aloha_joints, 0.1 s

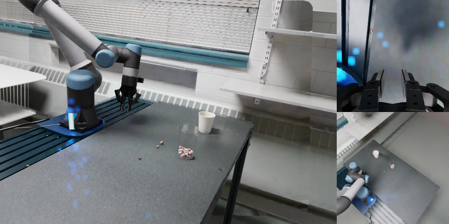R joints -151 -119 155 -122 -103 287, 130 161 85, 4 -24 -97, 98 21 -1, 23. Camera 820 -839 532, -39 85 -35, 89 45 9
[-2.637, -2.077, 2.707, -2.123, -1.800, 5.014, 0.28]

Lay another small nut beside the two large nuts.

[-2.293, -2.050, 2.653, -1.964, -1.801, 5.460, 0.28]
